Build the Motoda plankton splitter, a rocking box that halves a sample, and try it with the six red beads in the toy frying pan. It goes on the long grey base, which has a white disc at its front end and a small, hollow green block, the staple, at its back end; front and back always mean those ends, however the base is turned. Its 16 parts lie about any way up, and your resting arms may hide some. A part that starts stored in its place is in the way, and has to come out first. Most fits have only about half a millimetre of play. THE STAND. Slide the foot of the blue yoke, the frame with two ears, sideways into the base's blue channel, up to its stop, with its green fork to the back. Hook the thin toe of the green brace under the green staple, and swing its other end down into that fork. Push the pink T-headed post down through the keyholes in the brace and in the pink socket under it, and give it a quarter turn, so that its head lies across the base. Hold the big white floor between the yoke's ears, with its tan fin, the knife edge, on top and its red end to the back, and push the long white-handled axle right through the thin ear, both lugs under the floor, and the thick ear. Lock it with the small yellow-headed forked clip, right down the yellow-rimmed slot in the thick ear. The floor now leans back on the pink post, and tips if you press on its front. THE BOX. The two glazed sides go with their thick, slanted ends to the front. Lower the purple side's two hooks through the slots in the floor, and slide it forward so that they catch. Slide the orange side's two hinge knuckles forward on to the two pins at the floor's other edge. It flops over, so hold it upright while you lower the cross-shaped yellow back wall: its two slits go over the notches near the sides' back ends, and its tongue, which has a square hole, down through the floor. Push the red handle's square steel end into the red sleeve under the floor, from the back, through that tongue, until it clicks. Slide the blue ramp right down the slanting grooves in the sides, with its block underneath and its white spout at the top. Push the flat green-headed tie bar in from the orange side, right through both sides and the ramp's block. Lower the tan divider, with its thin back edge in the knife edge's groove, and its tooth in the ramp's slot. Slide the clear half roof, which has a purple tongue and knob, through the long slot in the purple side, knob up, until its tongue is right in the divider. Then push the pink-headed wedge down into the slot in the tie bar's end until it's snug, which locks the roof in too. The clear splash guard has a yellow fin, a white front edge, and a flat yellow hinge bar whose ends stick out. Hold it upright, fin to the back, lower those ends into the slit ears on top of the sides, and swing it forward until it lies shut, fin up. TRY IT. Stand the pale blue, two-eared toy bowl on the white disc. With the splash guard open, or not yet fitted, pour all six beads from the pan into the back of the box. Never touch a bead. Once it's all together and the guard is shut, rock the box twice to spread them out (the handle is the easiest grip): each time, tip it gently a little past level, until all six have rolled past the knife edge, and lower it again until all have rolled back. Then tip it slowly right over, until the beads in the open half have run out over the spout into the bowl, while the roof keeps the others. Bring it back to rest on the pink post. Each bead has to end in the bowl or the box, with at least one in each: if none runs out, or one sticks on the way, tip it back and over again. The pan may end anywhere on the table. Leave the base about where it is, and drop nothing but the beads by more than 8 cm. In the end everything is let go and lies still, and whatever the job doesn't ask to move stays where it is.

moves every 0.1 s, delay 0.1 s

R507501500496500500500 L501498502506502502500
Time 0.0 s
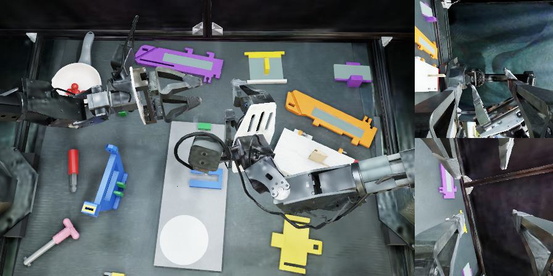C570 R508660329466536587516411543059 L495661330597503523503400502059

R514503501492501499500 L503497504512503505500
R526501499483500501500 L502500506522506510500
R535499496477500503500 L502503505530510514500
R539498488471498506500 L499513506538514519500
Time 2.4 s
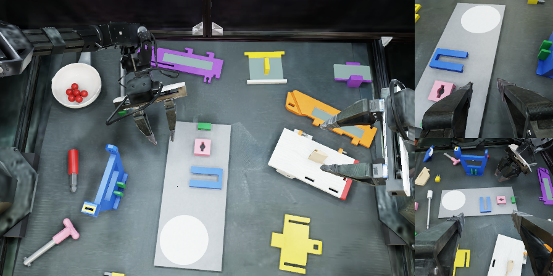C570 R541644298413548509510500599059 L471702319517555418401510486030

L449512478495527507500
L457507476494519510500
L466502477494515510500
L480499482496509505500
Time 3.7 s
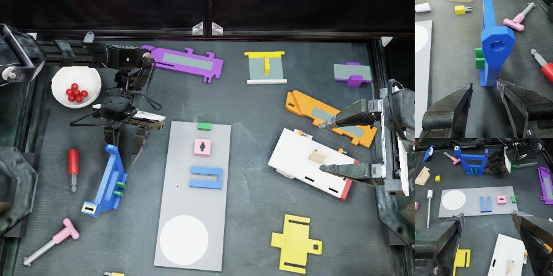C570 R541644298413548509510500599059 L450708309481549415402500521030

L500498499
hold
hold
hold
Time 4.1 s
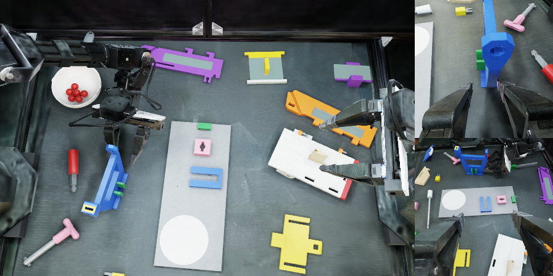C570 R541644298413548509510500599059 L450707309481549415402500522030

hold
L499504496
L498508492501501500500
L497510487
L496511485
L496510486
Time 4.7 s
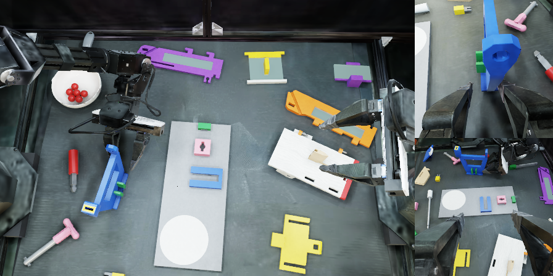C570 R541644298413548509510500599059 L450709306481550415403500522030

L497508488
L498505493
L499503497
hold
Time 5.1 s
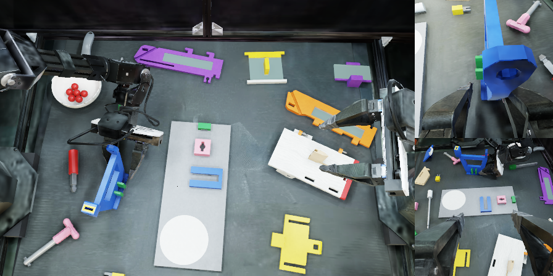C570 R541644298413548509510500599059 L449712302481550416403500523030

hold
hold
L499501500500499500470
L499500500500500500470
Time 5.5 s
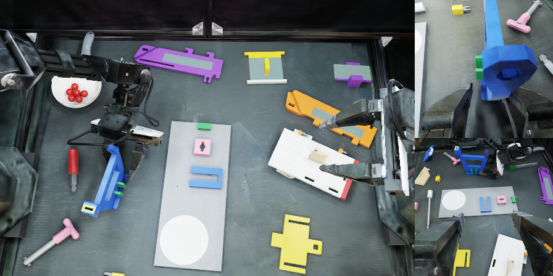C570 R541644298413548509510500599059 L449712302481550416403500522023

L500500500500500500484
L499500501500500500489
L499500501500500500489
L500500501500500500489
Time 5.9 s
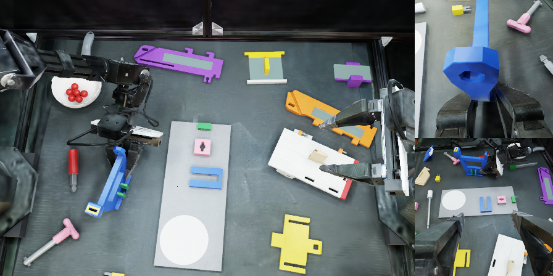C570 R541644298413548509510500599059 L449712302481550415403501522012

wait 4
L500491500500500501490
L500482500500499502490
L502477504500492501490
L503478508500486500490
L505482509499474499490
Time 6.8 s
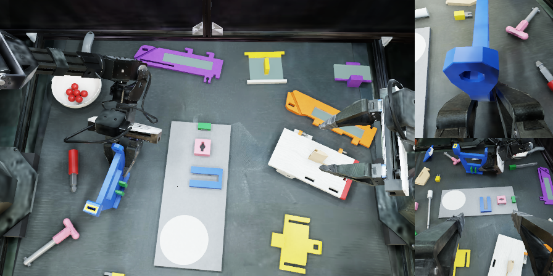C570 R541644298413548509510500599059 L449707303483550415402500519012

L508486508498466499490
L512489506498457499490
L514490505497451499490
L516492503497448498490
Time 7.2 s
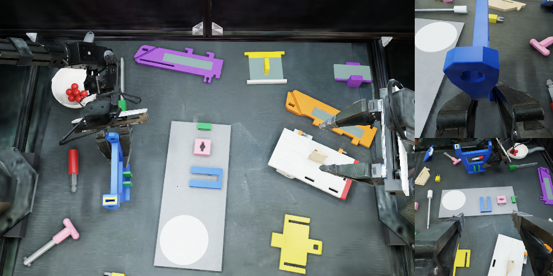C570 R541644298413548509510500599059 L451702305520549415402501478012

L517494503497447497490
L519496498497450498490
L520498495497452499490
L518500495497458500490
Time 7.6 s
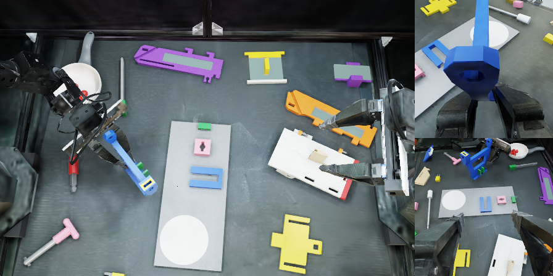C570 R541644298413548509510500599059 L457699306568546442434503425012

L516503495497463500490
L514504499497469500490
L512505500496472501490
L510506500497478501490
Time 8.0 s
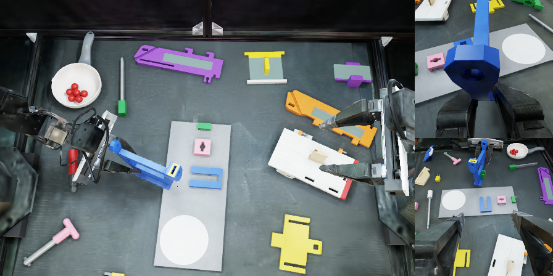C570 R541644298413548509510500599059 L463699304586543474470503405012

L509507500497482501490
L507508500497488501490
L507509500498491501490
L504516501499495503490
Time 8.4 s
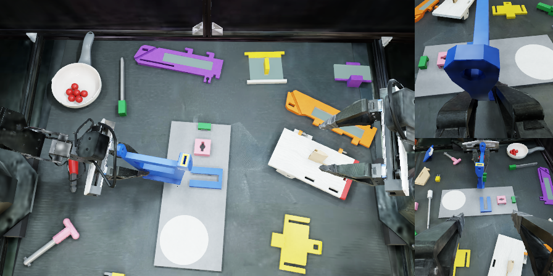C570 R541644298413548509510500599059 L467699304590542491489502401012

L502521500499497506490
L500517500499499505490
L502509500
L503505500
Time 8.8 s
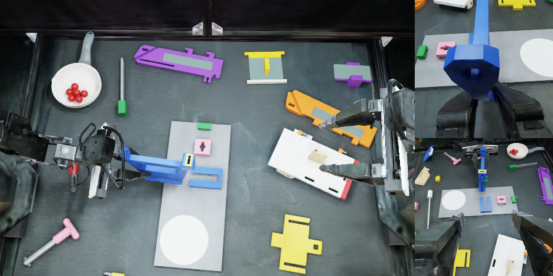C570 R541644298413548509510500599059 L467704304589546494493501400012

L502504500
L502504500
L502503500
L502502500
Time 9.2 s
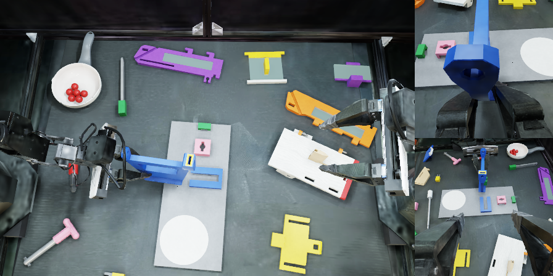C570 R541644298413548509510500599059 L467704304588547494493500400012

hold
hold
hold
hold
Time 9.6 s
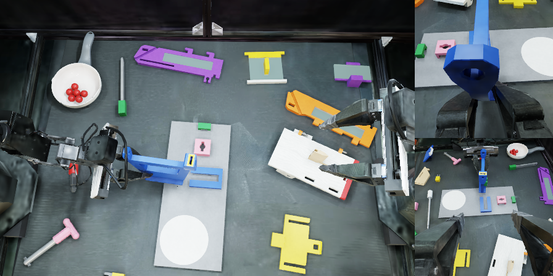C570 R541644298413548509510500599059 L467705304588547494493500400012

hold
L495498499500498498490
L490495497500497497490
L489496497500496497490
L490496498500496497490
L498503501500497500490
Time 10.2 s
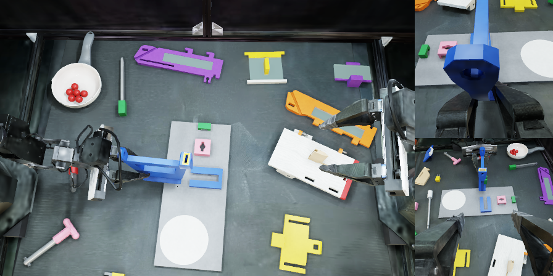C570 R541644298413548509510500599059 L466704304590544497496501400012

L503509503500498503490
L503509502500499503490
L502505500
L500502499
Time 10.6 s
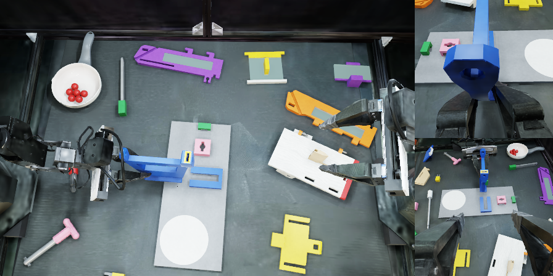C570 R541644298413548509510500599059 L467705305590545499498501400012

hold
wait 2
L500506500500500502490
L500511500500500504490
L500513501500500505490
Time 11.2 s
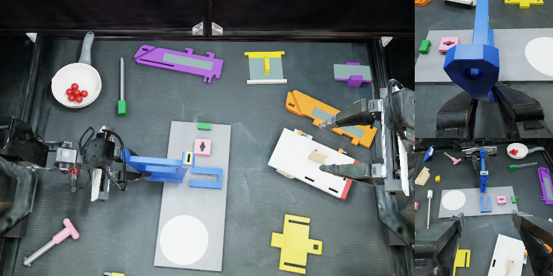C570 R541644298413548509510500599059 L467707305589546499498501400012

L500514501500500505490
L502511501500500504490
L504507500
L504505500
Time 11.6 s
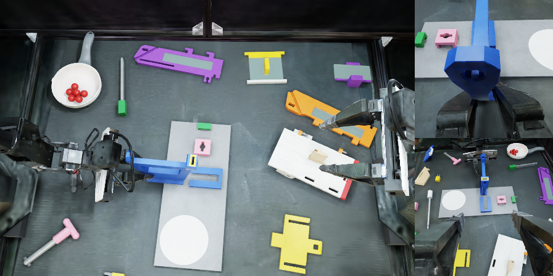C570 R541644298413548509510500599059 L467710305587550499498501400012

L504504499
L501505499
L499505499
L498505499
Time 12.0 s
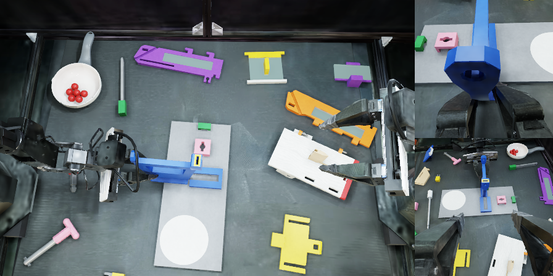C570 R541644298413548509510500599059 L469710305587549499498502400012

L498505499
L497505499
L496505499
L497505499
L497505499
L497503499
L497503499
L497504499
L497504499
L497504499
L497504499
L496504500
L496504499
L496504500
L496504500
L497504500
L497504500
L498503500
L498503500
L498503500
L497503500
L497503500
L498503500
L498503500
L498503500
L497503500
L498503500
L497504500
L495505500500499502490
L496504501
L497504500
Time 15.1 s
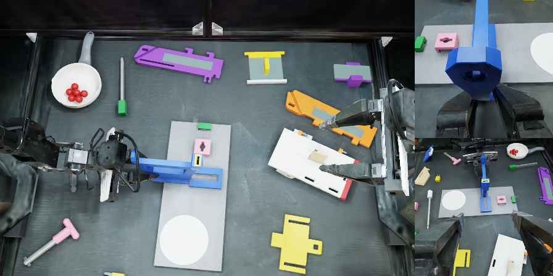C570 R541644298413548509510500599059 L470710305587549499498502400012

L496504500
L496504500
L496504500
L496504500
L496504500
L496504500
L496504500
L496504500
L496504500
L496504500
L496504500
L499505500
L502506501501500502490
L505506501
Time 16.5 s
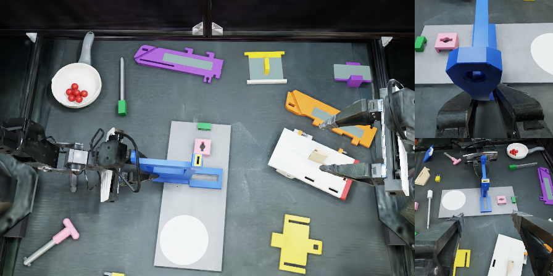C570 R541644298413548509510500599059 L470710305587549500498502400012

L506506500
L507506500
L508506500499499502490
L504506499
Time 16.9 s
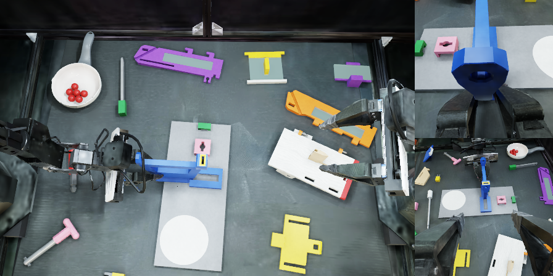C570 R541644298413548509510500599059 L473710305587549500498503400012

L500506500500499503490
L497506500
L497506500
L497506500
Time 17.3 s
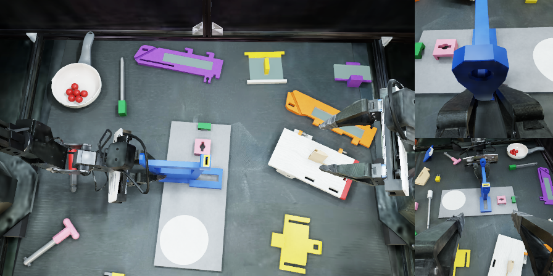C570 R541644298413548509510500599059 L474710305587549500498503400012

L497506500
L497506500
L497506500
L497506500
L497506500
L497506500
L497506500
L497506500
L497506500
L497506500
L503507499501502503507
L508508498502503503500
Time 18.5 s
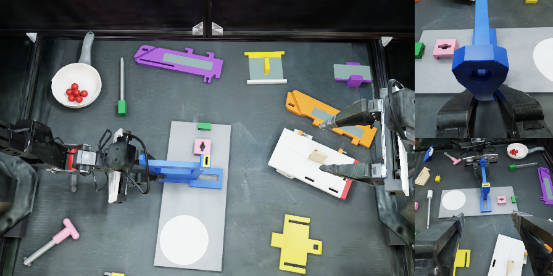C570 R541644298413548509510500599059 L474710305587549500498503400012

L510508499501502503500
L511505500499500502500
L507503499
L502503499500500501500
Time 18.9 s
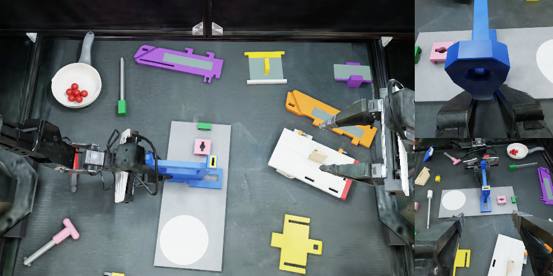C570 R541644298413548509510500599059 L477712305586551499497503400012

L500502500
L500502499
L500502499
hold
L500502499
L500502499
L500502499
L500502499
L500502499
L500502499
L500502499
L500502499
L500502499
L500502499
L505504499501500502500
L510506498502501504500
L514506498501500504500
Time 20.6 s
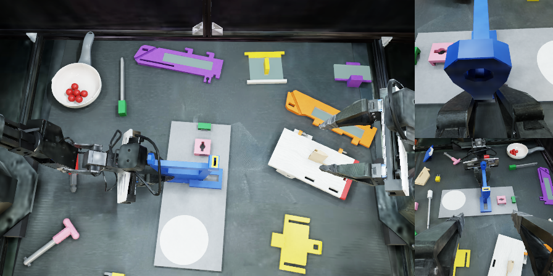C570 R541644298413548509510500599059 L478712304585552499497504400012

L515504499
L510502499
L503501499501501500500
hold
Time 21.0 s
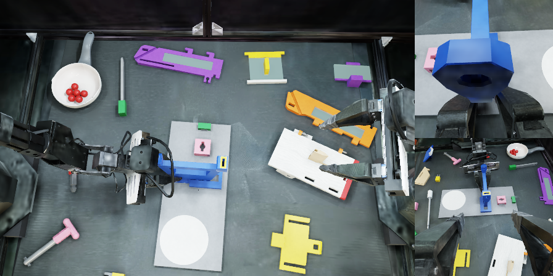C570 R541644298413548509510500599059 L482713304584554500497504400012

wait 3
L504503499501500502500
L507506500502500504500
L509506499501500504500
L510505499
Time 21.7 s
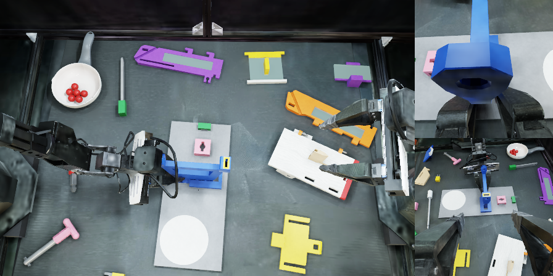C570 R541644298413548509510500599059 L484713304583555500497505400012

L508506499
L507506499
L504504498500500501500
L504503498
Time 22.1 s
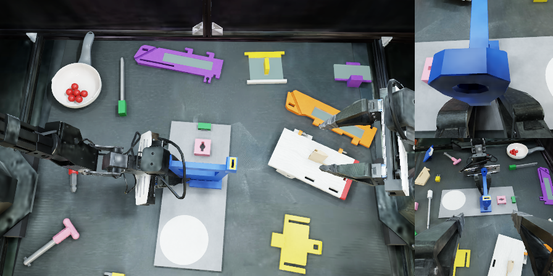C570 R541644298413548509510500599059 L487713304583556501497505400012

L504502498500500500500
L504502498
L502504498
L500506499501501502500
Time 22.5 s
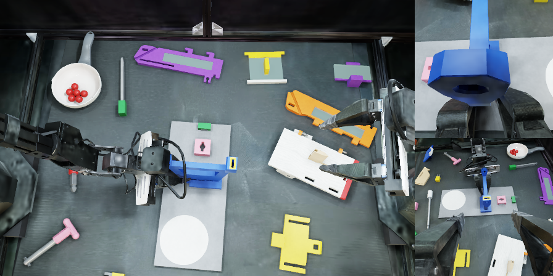C570 R541644298413548509510500599059 L487713304583556501498505400012

L500506499
L500505499
L499506499
L500506499
L500506499
L500506499
L500506499
L500506499
L500506499
L500506499
L500506499
L500506499
L500506499
R501506492500497497500 L500505499501501501517
R501512484500494494500 L501504499501501501517
R503523471502490489500 L496506501500500502512
R504530463504487486500 L493506502499500502500
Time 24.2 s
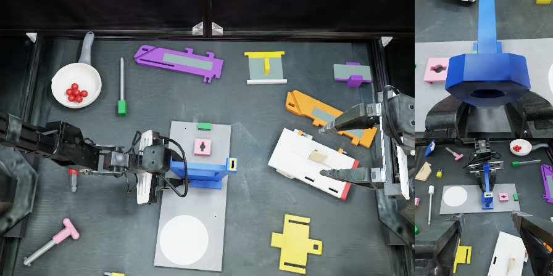C570 R541647295415552506507500600059 L487713305583556502499505400027

R505542452506483481476 L486502501
R506552447507481478476 L481496500
R508558443508479476486 L473491500
R509559444508479476500 L472485502
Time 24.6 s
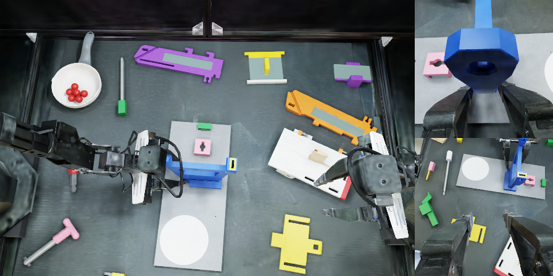C570 R542660278429570493486495599037 L483714304581558500497504400029

R508559444507480476500 L475476503
R506558443506480477500 L477473503500498496500
R504554444505481480500 L483472497500499496500
R503553446505482481500 L488473491500500497500
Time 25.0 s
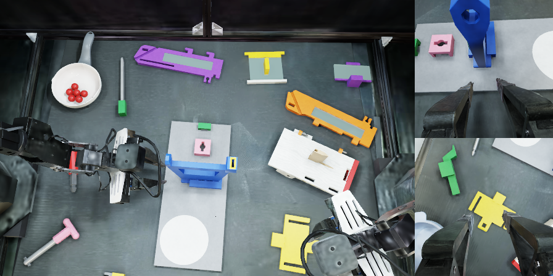C570 R544682259455588486461495592036 L473709304580560500497504400029

R503549453504484484500 L491465488500500497500
R501545459503487487500 L491459486499500496500
R499537469501491491500 L495443488499498494500
R498531476500494494500 L498432490499497493500
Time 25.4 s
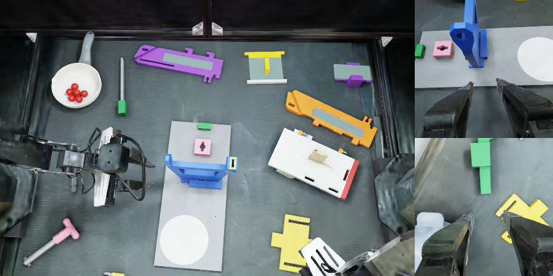C570 R545701244477596485445500583036 L468698300581559501498504400029

R492520487500498498500 L495425490499497493500
R487512495499501501500 L491422492498497493500
R490504498 L487420495499496493500
R493498499 L484420497500496493500
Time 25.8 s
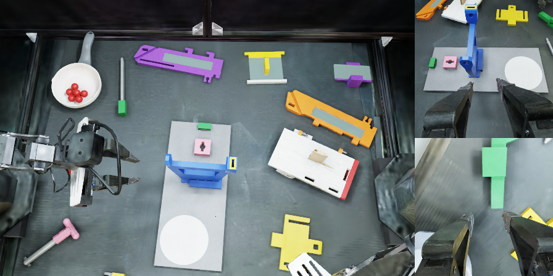C570 R543710241482597485443502582036 L464676297583556502502501400029

R496495499 L481422500502498493500
R498495499 L478426502501498493500
R498495499 L475440505500498494500
R498495499 L473453506499498495500
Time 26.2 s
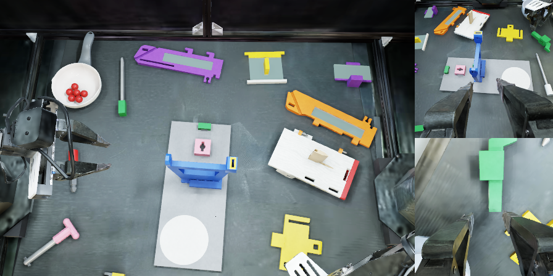C570 R542710241481597485444502583036 L456653297585552506505502400029

R499495499 L477471507499499496500
R499496499 L481484508499499497500
R499496499 L491490507500499497500
R499496499 L498493504
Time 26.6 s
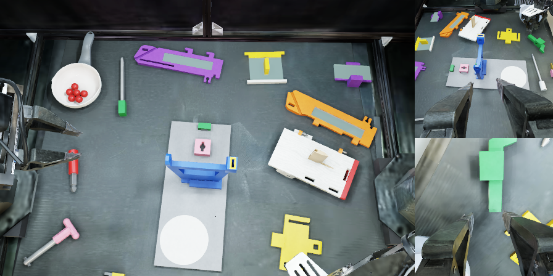C570 R542710241481597485444502583036 L447645299586550506506501400029

R499497499 L501495502
L502496502
L502496502
L502495502
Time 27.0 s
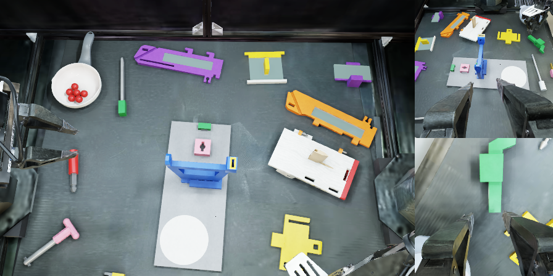C570 R542709240480597484443502582036 L447645299587550505506501400029

L502496502
L502497501
L501497500
L501497500
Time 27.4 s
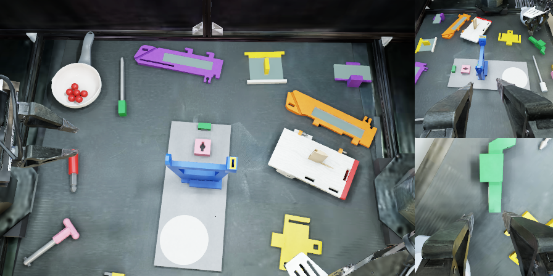C570 R542709240480597484443502582036 L447645300587549506506501400029

L501498500
L501498500
L501498499
hold
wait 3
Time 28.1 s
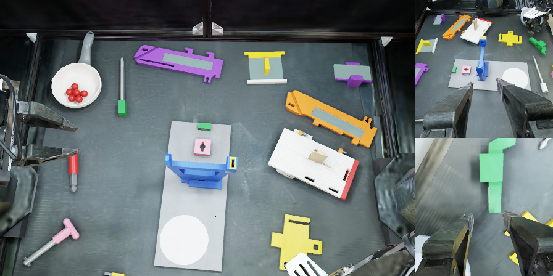C570 R542709240480597484443502582036 L447644300587549506506501400029

hold
R497506503501501501500
R493511505502502501500
R493517503
R494521502
